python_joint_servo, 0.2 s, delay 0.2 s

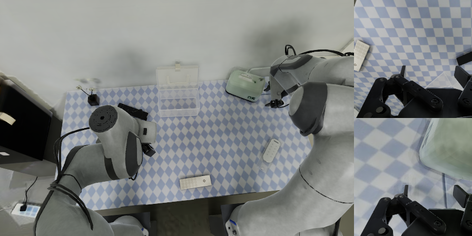R joints -19 34 -7 -113 35 143 41, 569 -480 20, 16 24 -96, 98 -12 13, 81. L joints 0 -38 -20 -169 -28 140 56, 328 141 195, 15 -13 -98, 81 58 4, 88. Camera 74 35 950, 41 -4 -91, -9 -100 0
right.servo_j([-0.331, 0.599, -0.123, -1.969, 0.611, 2.504, 0.715])
right.gripper.move(0.081)
left.servo_j([-0.003, -0.662, -0.346, -2.957, -0.482, 2.443, 0.984])
left.gripper.move(0.088)

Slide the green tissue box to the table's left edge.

right.servo_j([-0.316, 0.643, -0.148, -1.882, 0.559, 2.423, 0.773])
right.gripper.move(0.082)
left.servo_j([0.113, -0.673, -0.242, -2.885, -0.426, 2.341, 1.013])
